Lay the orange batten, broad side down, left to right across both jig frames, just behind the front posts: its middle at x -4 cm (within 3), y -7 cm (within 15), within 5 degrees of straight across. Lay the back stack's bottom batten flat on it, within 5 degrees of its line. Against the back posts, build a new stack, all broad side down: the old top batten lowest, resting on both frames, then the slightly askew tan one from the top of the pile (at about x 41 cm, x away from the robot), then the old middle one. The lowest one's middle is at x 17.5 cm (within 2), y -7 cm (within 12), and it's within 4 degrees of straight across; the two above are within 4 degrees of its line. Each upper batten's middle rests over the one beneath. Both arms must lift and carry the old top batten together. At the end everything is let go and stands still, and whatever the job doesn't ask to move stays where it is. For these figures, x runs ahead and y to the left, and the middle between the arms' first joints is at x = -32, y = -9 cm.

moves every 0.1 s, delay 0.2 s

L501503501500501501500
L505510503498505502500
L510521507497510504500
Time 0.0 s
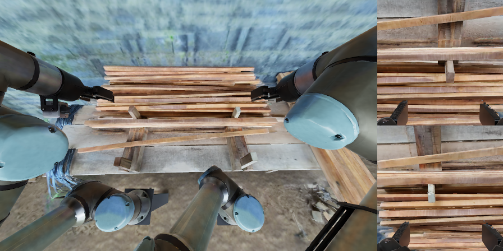C560 R573585329502588547400501502087 L419587330501589546400500502088

L515532510494516506500
L519543512493520508500
L522551511492525509500
L525558509491528510500
L526563506490531510500
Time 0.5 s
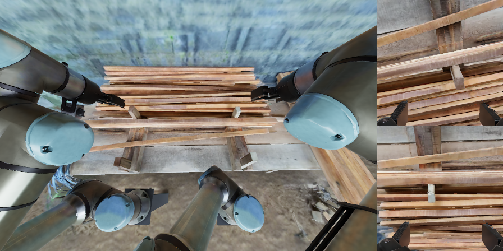C560 R573585329502588547400501502088 L425599334502592539403492523088

L527567503489533510500
L525570498489534509500
L524570493489535508500
L521568488490534507500
L519564485490533506500
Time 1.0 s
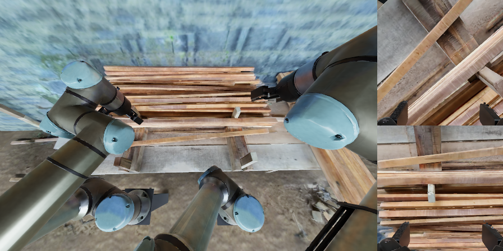C560 R573585329502588547400501502088 L436629335503597522428486569088

L516559483490531505500
L513552482491529504500
L509545482492525503500
L507536483493521502500
L505527487495515501500
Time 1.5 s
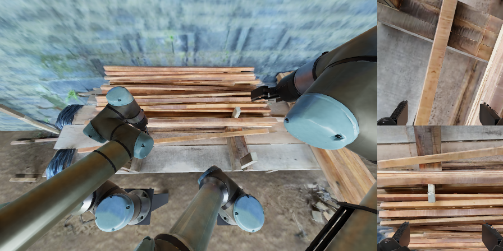C560 R573585329502588547400501502088 L443656328501600506471494596088

L503516491497509500500
L501507496499504500500
L500502499
hold
hold
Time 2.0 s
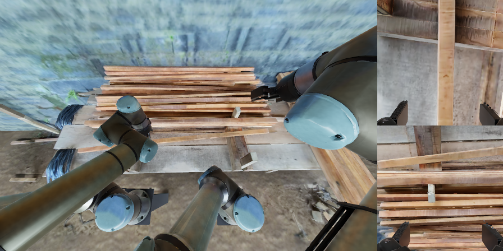C560 R573585329502588547400501502088 L445665323500600500489500599088

hold
R500502501500499500500
R500509504498495498500
R500520508496489496500
R499532512494482494500
R498542515493477493500
R494551517492472491500
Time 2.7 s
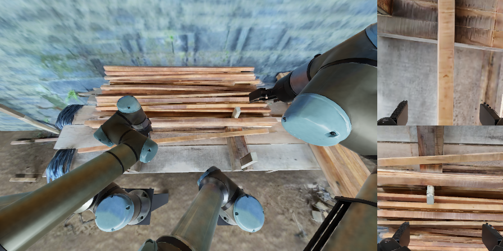C560 R573589331501589545400504494088 L445665323500600500490500599088

R491559518491468490500
R486565516490464490500
R482569514489462490500
R477572510489460490500
R474573505490459490500
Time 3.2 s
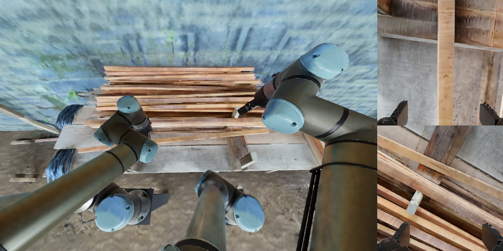C560 R569614338495595531416513447088 L445665323500600500490500599088

R472572500490459491500
R472568496491460492500
R472563492491463493500
R474557489492466494500
R477549487492470495500
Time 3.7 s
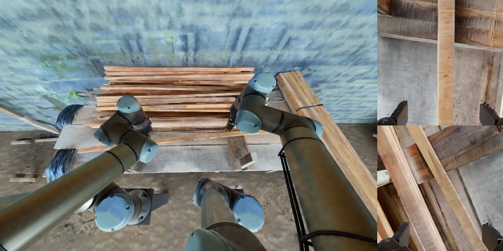C560 R557646340496599512467510406088 L445665323500600500490500599088

R482540488494475496500
R486529489495481497500
R492518493497488498500
R496508497498495499500
R500503499
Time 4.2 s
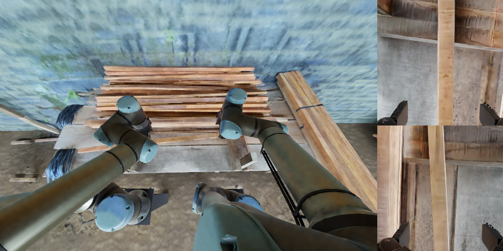C560 R548665335500600501508501400087 L445665323500600500490500599088

R500501500
hold
hold
hold
R500504501501499500460 L500505501500500500461
R500509503501499500460 L500510502500500500461
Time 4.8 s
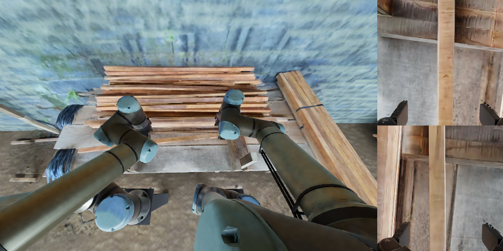C560 R547667334500600499510499401088 L445665323500600500490500599088

R500513503500499500460 L500515503500500500463
R500514504499500501475 L500515503500499500479
R499514503499500501490 L500516503500499500495
R499515503 L500516503
R499515502 L500516502
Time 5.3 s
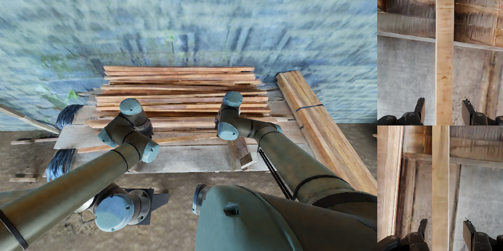C560 R548671336500600500511500401046 L445670324500600500489500599049

R500516502 L500516501
R499516501 L500516500
R500516500 L500516500
R499511499 L500510500
R500510499 L500509500
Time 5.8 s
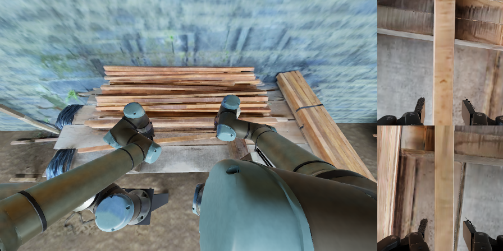C560 R548678337500600500511500401047 L445678325500600500489500599049

R499510500 L500509500
R500509500 L500509500
R500506500 L500505500
R500503499 L500503500
R499504499 L500503500
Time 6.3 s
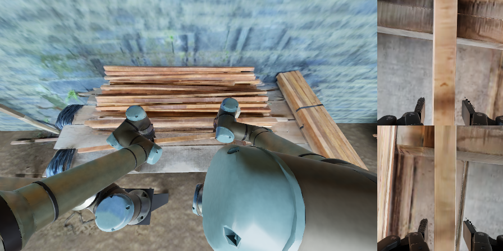C560 R548682337500600500511500401047 L445682325500600500489500599049

R499504499 L500503500
R500504500 L500503500
R500503500 L500504500
R500503500 L500504500
R499504499 L500503500
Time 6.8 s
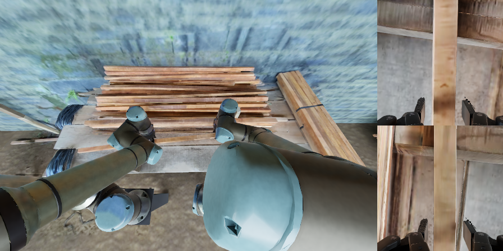C560 R548684337500600500511500401047 L445683325500600500489500599049

R499505499 L500504500
R500505499 L500505500
R500505500 L500506500
R500505499 L500506500
R499503500500500500493 L500503500500500500491
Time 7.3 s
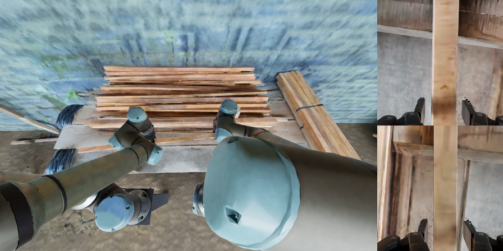C560 R548685337500600500511500401047 L445685325500600500489500599049

R499501499500500500493 L500501500500500500491
R500499500500500500460 L500498500500500500460
R500498500500500500460 L500498500500500500460
R500497500500500500461 L500497501500500500461
R500497500500500500471 L501496501500500500469
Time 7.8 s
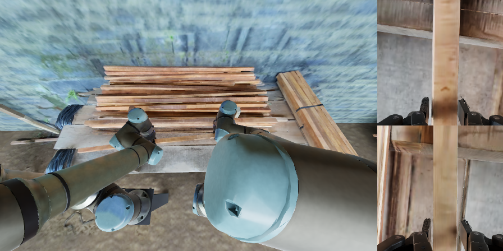C560 R547686336500600499511500401034 L445686325500600500489500599035

R500494500501500500471 L501493501500500500469
R500491500501500500471 L501491500500500500469
R500488499 L501488500
R500489498 L501488500
R501492500 L501491501
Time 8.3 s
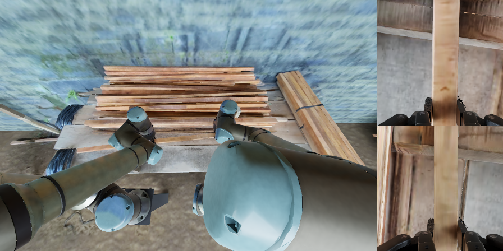C560 R547684336500600500511500401029 L445684324500600499489500599031

R501496500 L501495501
L501498501
hold
hold
hold
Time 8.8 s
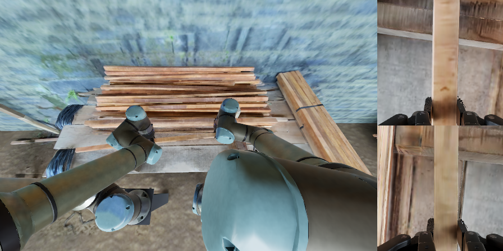C560 R547682336500600500511500401029 L445682324500600500489500599031

R500500495 L501499498
R501499490 L501498494
R501499486499501500490 L501498491501501500490
R501499485 L501498490
R500499484500502500490 L500498490500502500490
R500498484 L501498490
R500498484500502500490 L501498490500502500490
R501498485 L501498490
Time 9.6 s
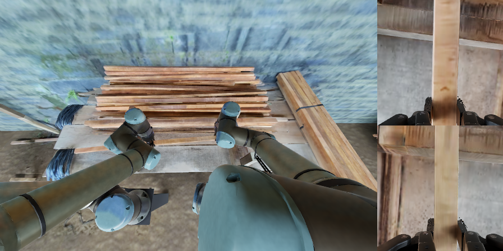C560 R547681330500600500510500400029 L445681320500600500490500600031

R500499484500502500490 L501498490500502500490
R500499484 L501498490
R500499484 L501498490500502499490
R501498485500501500490 L501498490
R501499484 L501498490
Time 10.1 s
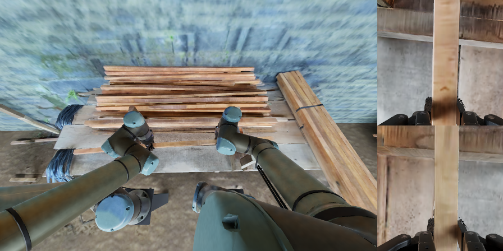C560 R548680323500600500507500400029 L445681315499600500493500600030

R500499484500502500490 L501498490500501500490
R500499484 L501498490
R500499485500502500490 L501498490500502500490
R500499490 L501499493
R500500491 L501499494
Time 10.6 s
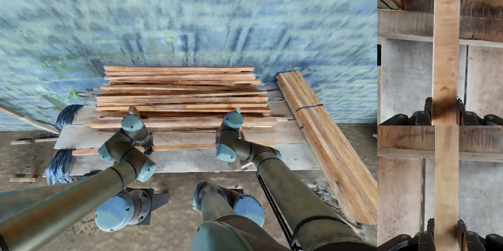C560 R548680316500600500505500400029 L445680311500600500495500600030

R500499491 L501499494
R500499489500501500490 L501498493500501500490
R500500490 L500499494
R500502491 L501501495
R500503492 L501502495
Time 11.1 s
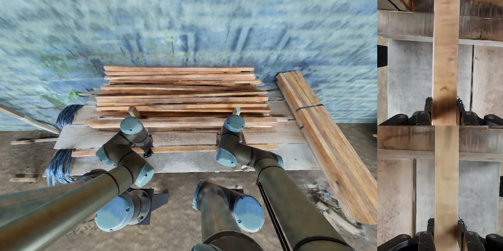C560 R548679312500600500504500400029 L445679308500600500496500600030

R500502493499501500490 L501501496500501500490
R500503495 L501502497
R500504495 L501503498
R500505497 L501504498
R500504497 L501503498
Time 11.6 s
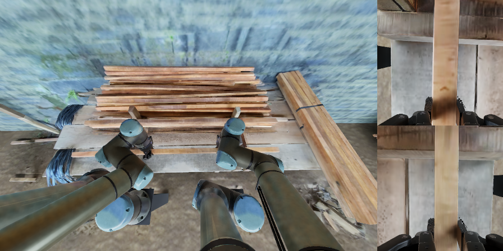C560 R548680308500600500503500400028 L445680306500600500497500600030

R500504498 L501503498
R500503497 L500503499
R500503498 L500503499
R500503498 L501503500
R500503499 L501502500
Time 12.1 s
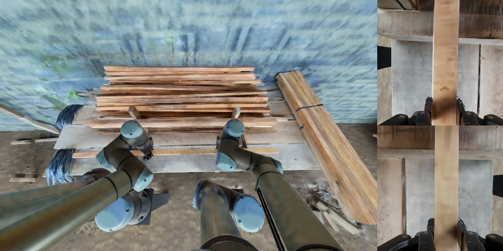C560 R548682307500600500503500400028 L445682305500600500497500600030

R500503499 L501502500
R500503499 L500502500
R500503499 L500503500
R500503499 L500503500
R500503500 L501503500
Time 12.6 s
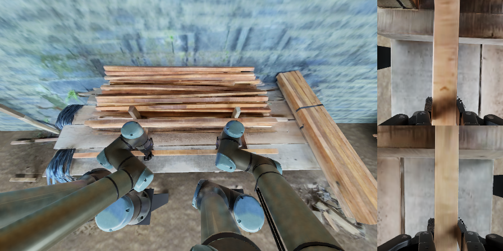C560 R548683307500600500503500400028 L445683305500600500497500600030

R500503500 L501502500
R500503500 L501502500
R500503499 L500502500
R500503499 L500502500
R500502499
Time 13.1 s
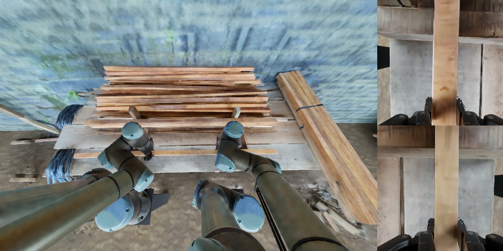C560 R548684307500600500503500400028 L445684305500600500497500600030

hold
hold
hold
R500500500500501500517 L500500500501500500517
R500500500500501500517 L500500500501500500517
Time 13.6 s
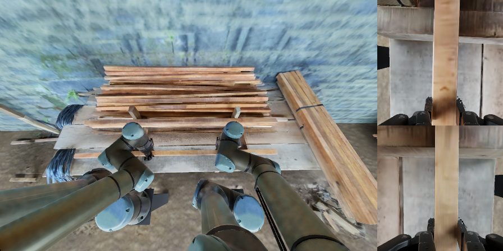C560 R548685307500600500503500400028 L445685305500600500497500600030

R500499500500500500517 L500499501500500500517
R500499500500500500511 L501499500500501500510
R500491500 L501491500
R500484501 L501484500
R500474513 L500474514
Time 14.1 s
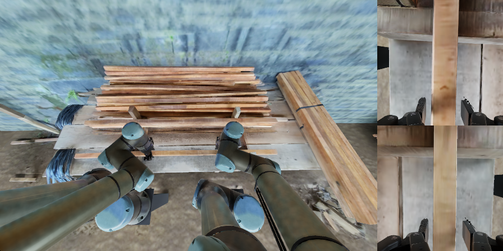C560 R548685307500600499502499400045 L445685305500600500498500600047

R500470525 L500469527
R499467540 L499466542
R499468545 L499467547
R498469549 L499468551
R499469548500501500500 L499467551500501500500
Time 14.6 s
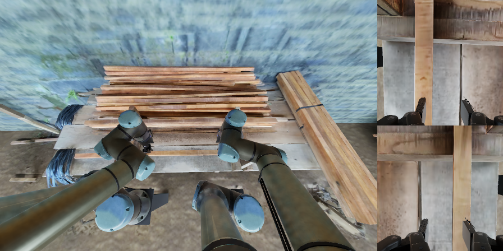C560 R548673317500600500502500400045 L445672315500600500498500600047

R499472542 L499471545
R499476537 L499475540
R499484526 L499483528
R499489519 L499488521
R499495509 L499495510
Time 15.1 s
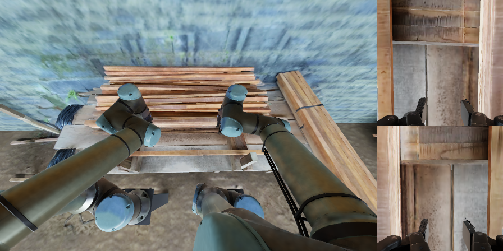C560 R548660336500600500501500400045 L445659335500600500499500600047

R499496510 L500496510
R499497512 L499497512
R500497515 L499497516499501500500
R499499515500501500500 L499500516
R499502515 L500502516
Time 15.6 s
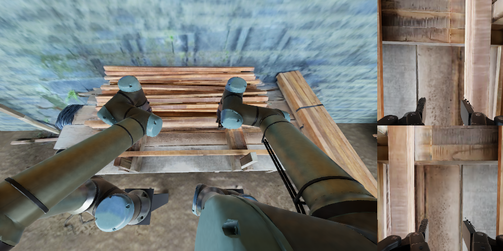C560 R548658342500600500501500400045 L445656342500600500499500600047

R499503515 L500504515
R500502510 L500502511
R500502509 L500502509
R499502509 L500502510
R499503510 L500504510
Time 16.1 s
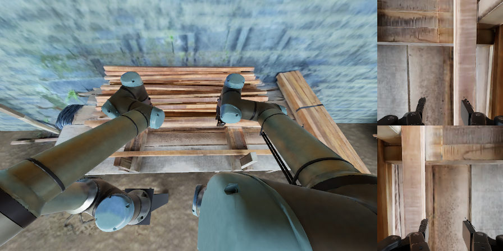C560 R548659348500600499500499400045 L445657348500600500500500600047

R499502509 L500503510
R500502508 L499503509
R500502508 L499502509
R500502507 L500502507
R499501507 L500502507
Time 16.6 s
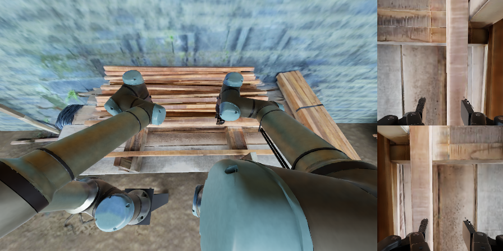C560 R548660351500600499500499400045 L445659352500600500500500600047

R499501506 L500502507
R499501506 L499502506
R500501505 L500501505
R500501505 L500501505
R500501504 L500501505
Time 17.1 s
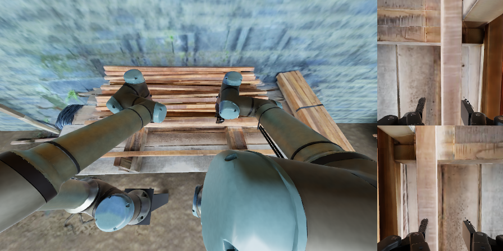C560 R548661354500600499500499400045 L445660354500600499500501600047

R499501504 L500501504
R499500504 L500501504
R499500504 L500501504
R500500503 L499501504
R500501503 L499501503
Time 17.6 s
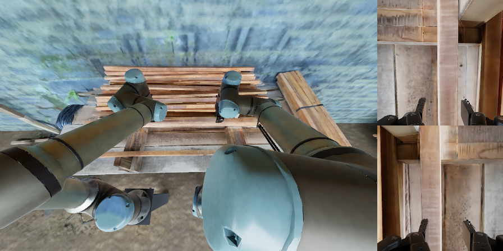C560 R548661355500600499500499400045 L445660356500600499500501600047

R500500503 L500500503
R500500503 L500500503
R500500503 L500500504
R499501503 L499501503
R499501504 L500501504
